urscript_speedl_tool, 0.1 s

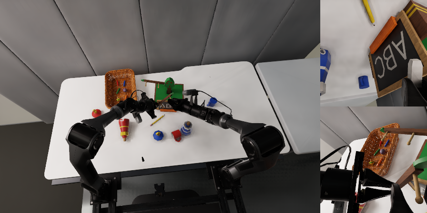R 50 767 437, -74 35 58, 65 61 46, 31. L -32 839 449, 52 75 40, -42 -18 89, 9. Camera 982, -1 88 47, 100 1 0

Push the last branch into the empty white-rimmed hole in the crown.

speedl(in_tool([0.000, 0.000, 0.000, 0.00, 0.00, 0.00]), a=5) # right
rq_move(173) # right
speedl(in_tool([-0.003, -0.001, 0.004, 0.00, 0.00, 0.00]), a=5) # left
rq_move(255) # left
